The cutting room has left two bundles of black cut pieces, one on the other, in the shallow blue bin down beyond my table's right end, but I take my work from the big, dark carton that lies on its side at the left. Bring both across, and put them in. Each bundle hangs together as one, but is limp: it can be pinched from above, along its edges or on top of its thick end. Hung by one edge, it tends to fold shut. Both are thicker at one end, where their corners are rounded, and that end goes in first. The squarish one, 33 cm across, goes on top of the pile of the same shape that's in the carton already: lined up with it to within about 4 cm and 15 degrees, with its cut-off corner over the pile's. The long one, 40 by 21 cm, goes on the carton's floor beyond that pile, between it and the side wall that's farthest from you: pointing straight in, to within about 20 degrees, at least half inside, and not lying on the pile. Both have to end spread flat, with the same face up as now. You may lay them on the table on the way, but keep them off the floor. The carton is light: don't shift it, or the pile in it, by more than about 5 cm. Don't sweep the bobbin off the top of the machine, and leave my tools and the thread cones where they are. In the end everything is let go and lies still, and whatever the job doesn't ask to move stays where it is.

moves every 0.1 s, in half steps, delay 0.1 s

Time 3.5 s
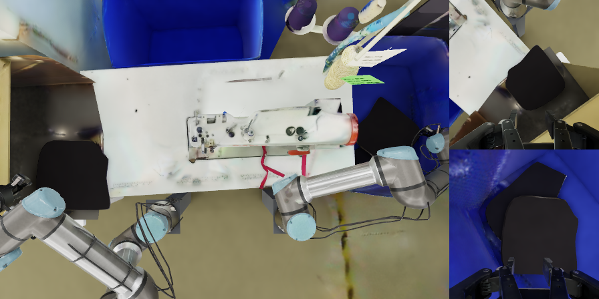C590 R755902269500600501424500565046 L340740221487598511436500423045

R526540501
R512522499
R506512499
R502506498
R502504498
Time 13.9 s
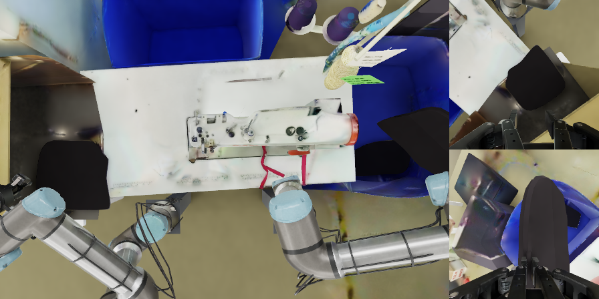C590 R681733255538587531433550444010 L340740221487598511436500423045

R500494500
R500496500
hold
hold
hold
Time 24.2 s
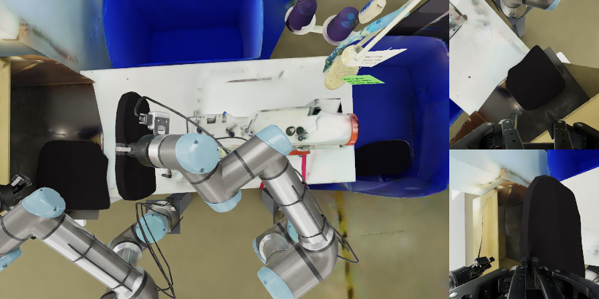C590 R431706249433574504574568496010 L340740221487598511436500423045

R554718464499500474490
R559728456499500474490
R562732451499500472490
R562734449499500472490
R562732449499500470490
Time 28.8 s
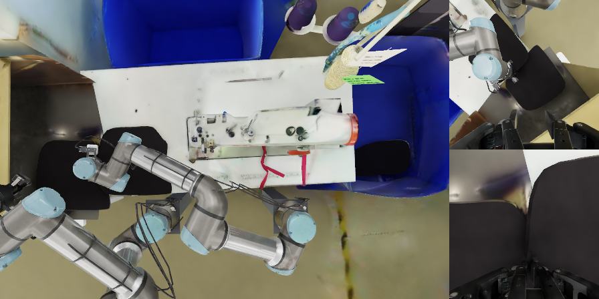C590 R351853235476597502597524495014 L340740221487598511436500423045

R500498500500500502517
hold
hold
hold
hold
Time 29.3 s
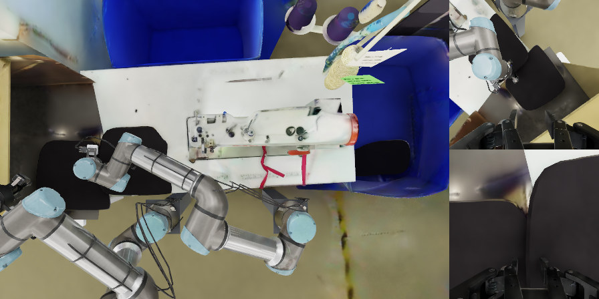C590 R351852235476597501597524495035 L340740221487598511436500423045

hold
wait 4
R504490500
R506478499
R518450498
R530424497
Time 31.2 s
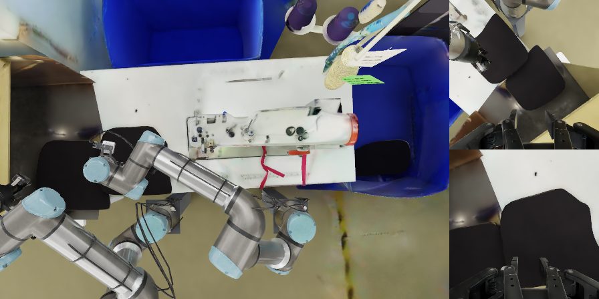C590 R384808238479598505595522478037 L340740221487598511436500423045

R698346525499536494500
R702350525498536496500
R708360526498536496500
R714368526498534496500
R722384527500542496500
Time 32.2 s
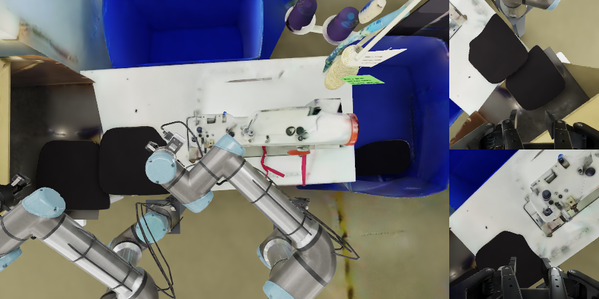C590 R448769247486598512576519438041 L340740221487598511436500423045

R749462526504568502500
R751468527504568502500
R751472525504566502500
R751476525504566500500
R751476525504566500500
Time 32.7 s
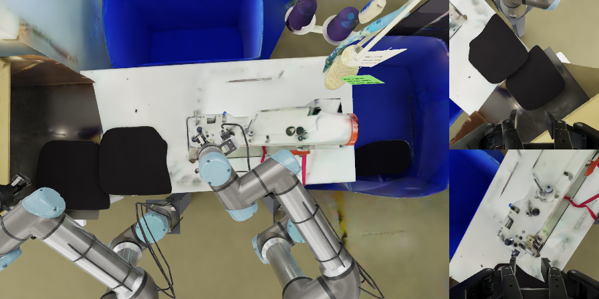C590 R486762252490598519550521416041 L340740221487598511436500423045

R751478525504566500500
R751478525504566500500
R751478525504566502500
R747478524504566502500
R743478522504564502500
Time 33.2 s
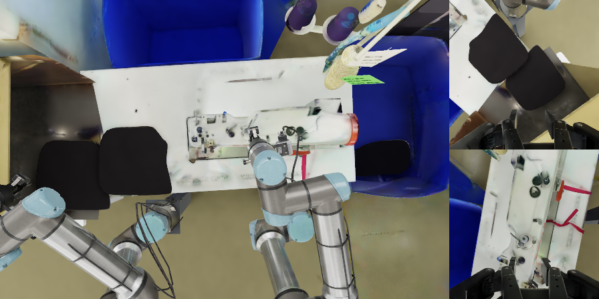C590 R524758256497597523518523405041 L340740221487598511436500423045

R717480519504558502500
R695482516504552500500
R651486513504540500500
R616490509502530500500
R574494506502520500500
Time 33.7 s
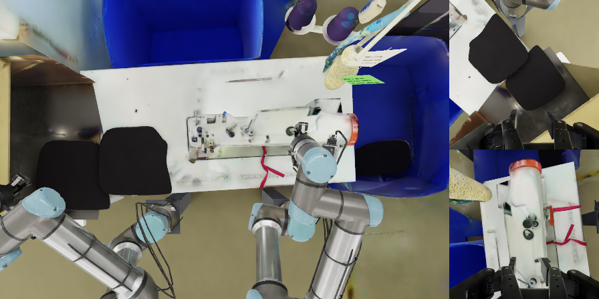C590 R555755259503597526490526404041 L340740221487598511436500423045

R544496503500512500500
R522498502
R510500501
R504500500
hold
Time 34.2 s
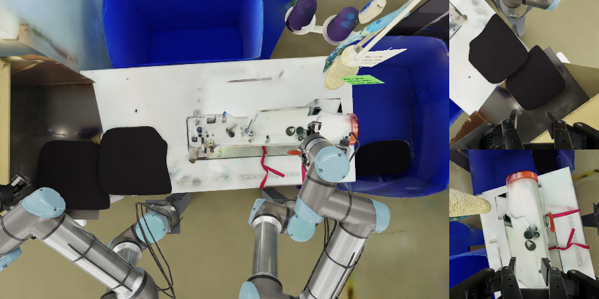C590 R563754260505597526483526405041 L340740221487598511436500423045

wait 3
R514502500500504502500 L504508502500504500500
R526504499500508504500 L509518505498508498500
R561508499499522508500 L521546512496518498500
R589514498501534510500 L532568518494526497500
R635522497500550514500 L549604528493540495500
R671528497500564518500 L563632533491550495500
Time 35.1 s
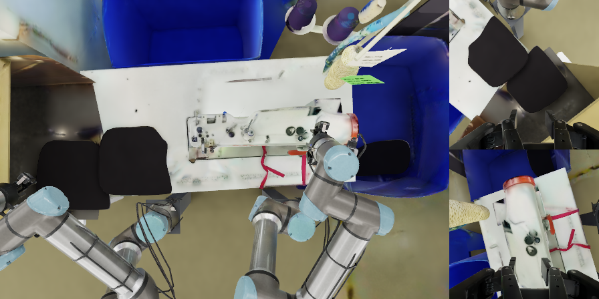C590 R569755260505597525475525407041 L342744222488599510431499427045

R704534495499576522500 L574656541489560495500
R724536495499584524500 L580672543489566495500
R734542492499588526500 L583680546487568494500
R741546491499590526500 L587684546487570492500
R741554491499592526500 L587684546487570492500
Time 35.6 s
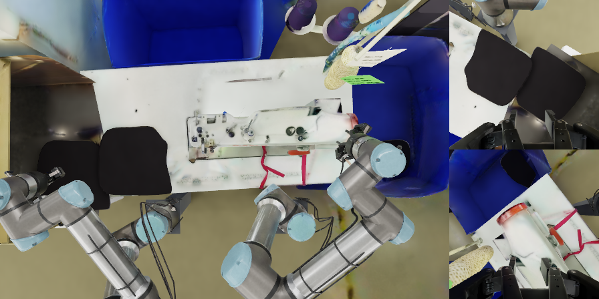C590 R599760260503597523439520424041 L353767228494600507413498452045

R743560491499592526500 L586682544487568492500
R737574491499592526500 L578664541489562495500
R733586490499592526500 L570648536491556495500
R727602490499588524500 L555614528493544495500
R721616489498582522500 L542588521494534497500
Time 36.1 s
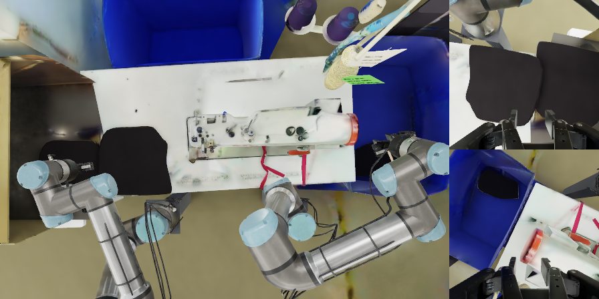C590 R635770259500598521408509461041 L365793235499600502401499483045

R711632486496558516500 L527556513496522498500
R703644485493536509500 L515534508498512498500
R693658486491518505500 L508518503498506500500
R685668485492504501500 L504510502
R673680483490498501500 L502506502
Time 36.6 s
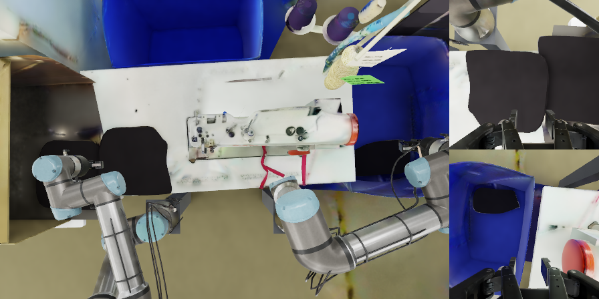C590 R667789257499598518401501488041 L369801237500600500400500495045

R665688483492496499500 L502504500
R657696482490494499500
R651702483492494499500
R645706482490494499500
R641708482492494499500
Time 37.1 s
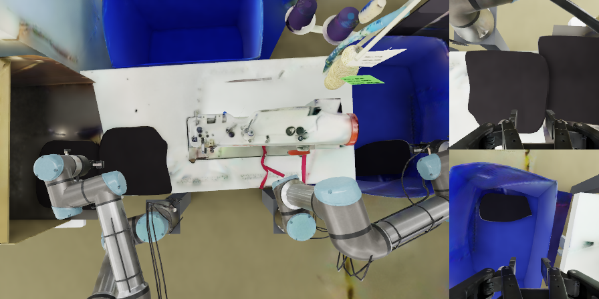C590 R692817255499599514401500487041 L369802237500600499400500495045

R641708484492494499500
R639708484492494499500
R639710484492494499500
R639710484490494499500
R639710482490494497500
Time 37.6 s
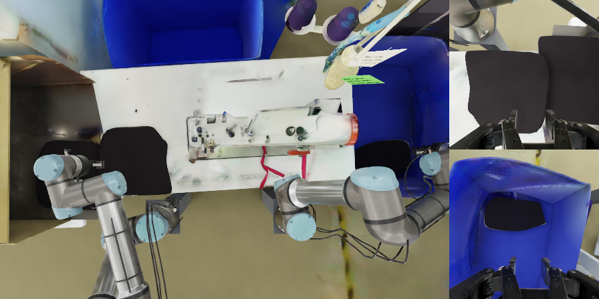C590 R713848253499600509401500484041 L369802237500600500400500495045

R639710482490494497500
R639710482492494497500
R639712484492494499500
R635708483492494499500
R633706483492494499500
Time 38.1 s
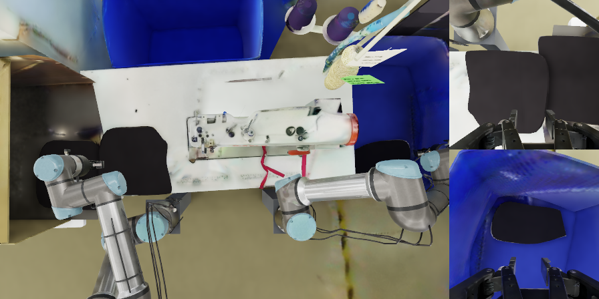C590 R735880250499600504402500481041 L369802237500600500400500495045

R618686485492494499500
R606666486494494499500
R582630489494496499500
R563598493
R539564494
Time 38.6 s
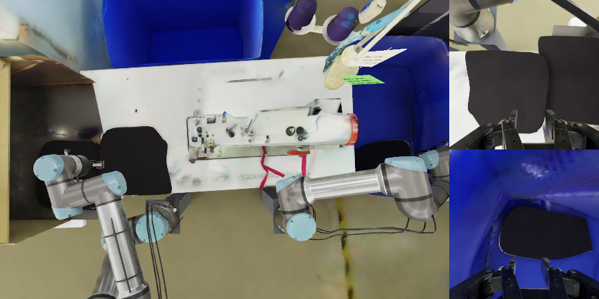C590 R752906248500600501402500478041 L369802237500600500400500495045

R523538497
R512520497
R506510499
R502506500
hold
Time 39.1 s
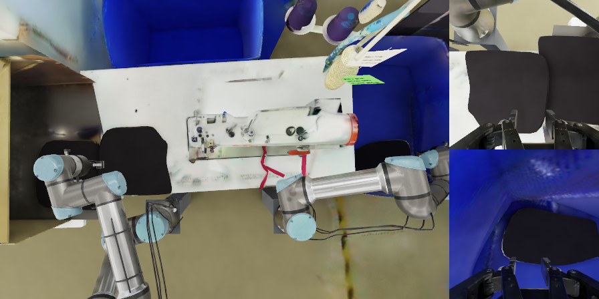C590 R756912247500600500403500478041 L369802237500600500400500495045

hold
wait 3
R506510505500498498500 L494512501
R513522508502498496500 L486524500
R530558516503498492500 L468558498
R549588526506498487500 L454590495
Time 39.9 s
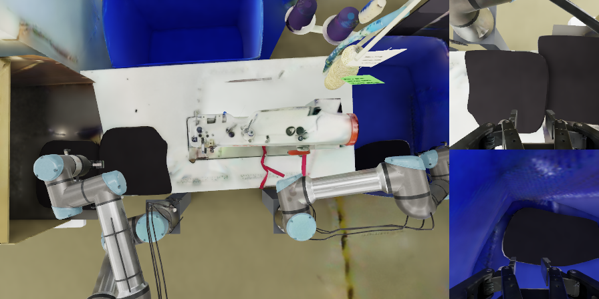C590 R757914248500600500403500477041 L368803237500600500400500495045

R568626536506498483500 L436626493
R584654542508498479500 L423656491
R586672544509498477500 L421674491
R584682544509496475500 L423684491500502500500
R568682536506498481500 L437680491
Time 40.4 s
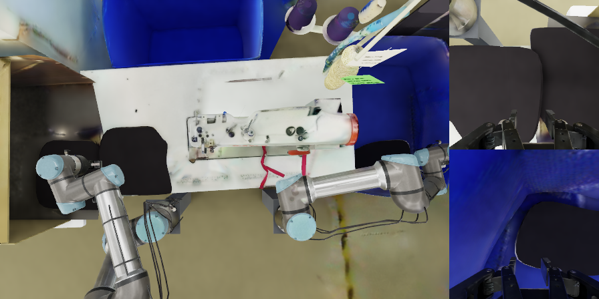C590 R767932252509600503403510476041 L359822236500600500400500495045

R553678530504498486500 L451676490
R536658520503498492500 L469654492
R520640514 L481634494
R509606507 L491600495
R504580504 L494574495
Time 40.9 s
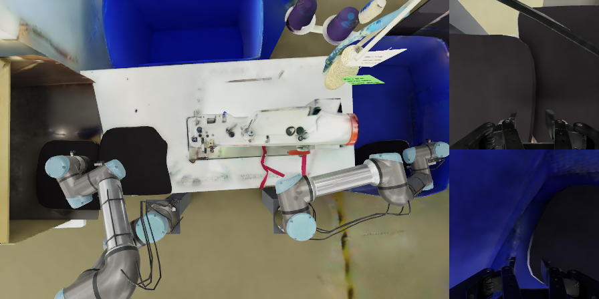C590 R775957256516599505405517476041 L352846236500600500400500496045

R500554504 L498550496
R500534502 L498532496
R500520502 L500520498
R500512502 L500512498
R500506502 L500506498
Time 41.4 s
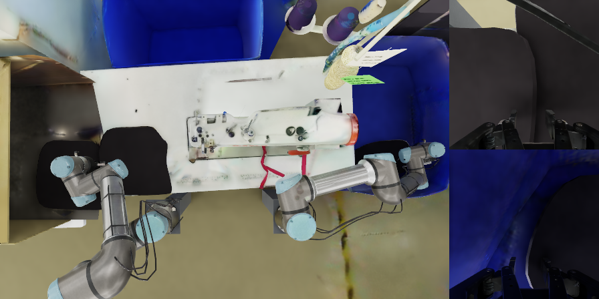C590 R775965256516598506405517476041 L351854235500600500400500496045

R498504502 L500504498
R498504502
R498504502
R498502502
hold
hold
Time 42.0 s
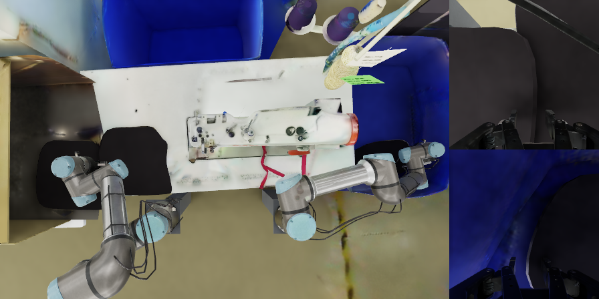C590 R775966257517598506405517475041 L351854235500600500400500496045

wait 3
R498502500500500500460 L500500500500500500460
R498500500500500500460 L500500500500500500460
R498500500500500500460 L500500500500500500460
hold
R502498500500500500472 L500500500500500500463
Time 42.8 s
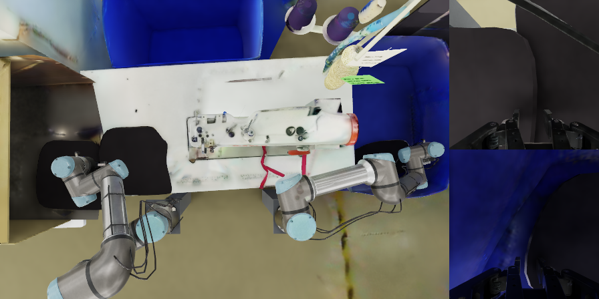C590 R775966257516599506405517475020 L351854235500600500400500496031

R504496500500500500487 L500500500500500500478
R506496501500500500488 L500500500500500500491
R504496500500500500488 L500500500500500500491
R504496500 L500500500500500500491
hold
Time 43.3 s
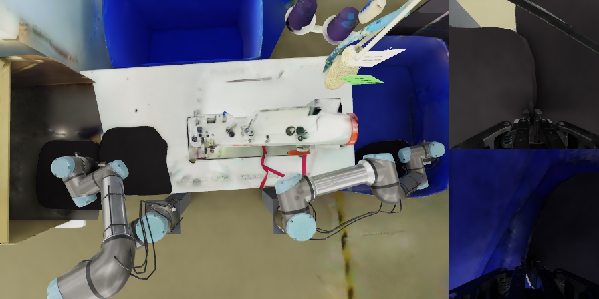C590 R775966257516599506405517475012 L351854235500600500400500496010

hold
hold
hold
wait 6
R496496498 L500492498
R496490498 L498484498500500504491
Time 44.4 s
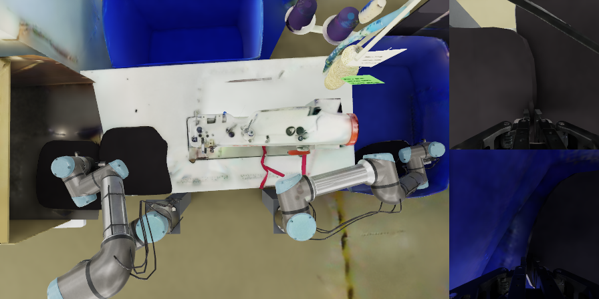C590 R775966257516599506405517475011 L351854235500600500400500496010

R490474497 L497462492501500510491
R490454499502502498490 L495442487500500516491
R482434496 L490414481499502524491
R476418495504502496490 L487392470499502530491
R466396494 L478372459500504538491
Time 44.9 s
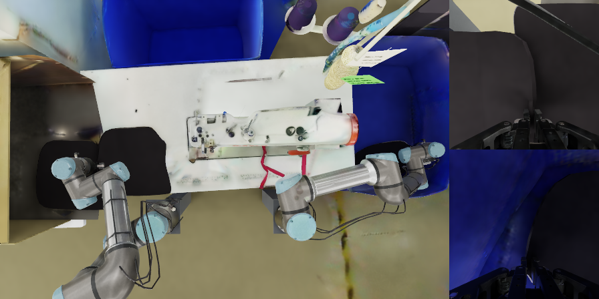C590 R773963257516599506405517476010 L351848234494600499400494496010

R459380491506500497490 L469356450499504542491
R447360490506500497490 L452352440501504546491
R435344489508500497490 L439352433500506550492
R423324487508500497490 L418368428500506552492
R413312484510500497490 L402384426500506552492
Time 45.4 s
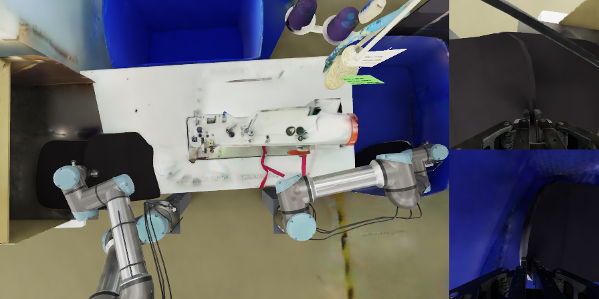C590 R766945255517598509405519476010 L345828226472596499404472498009

R401306483512500497490 L381412434501506548492
R393302482514500498490 L364438442499504544492
R383302481518500498490 L350470459500502538492
R377300480520500498490 L340494472500502532492
R372300479522500499490 L339520486499500528492
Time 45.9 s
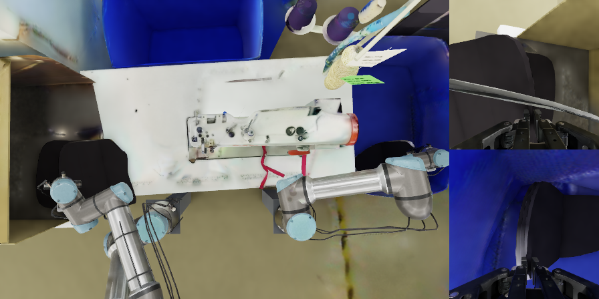C590 R750917253517597515405521478009 L327815217450587501413450501009

R368298477524500499490 L339538496499500526492
R366296479524500499490 L347554503500500520492
R366294479524500499490 L354564506500500514492
R369290481521498496490 L368572509501500510492
R375286484519498494490 L378576510
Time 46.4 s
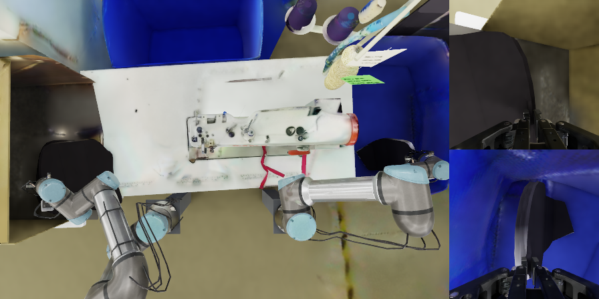C590 R731888249517595527405523480009 L304821217440580501420440501009

R383280489515498494490 L390578510
R392274494515498494490 L400578509
R403266501513498493490 L413574508
R411260508513496493490 L423570505
R422254515511494491491 L437560505
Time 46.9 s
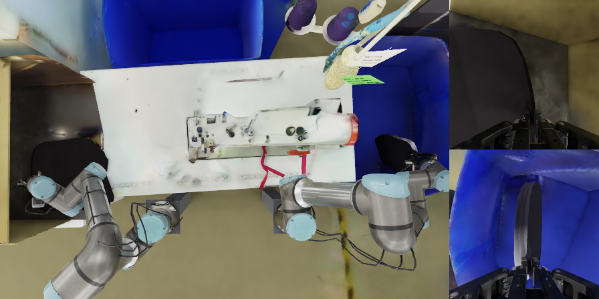C590 R714855248520592535406527481009 L288833218439579501421439501009

R429250520509492489491 L449550504
R437246527507490489491 L461536504
R444242532505490489491 L472526503
R449236539505490489491 L482516502
R453234543503490488491 L490508501
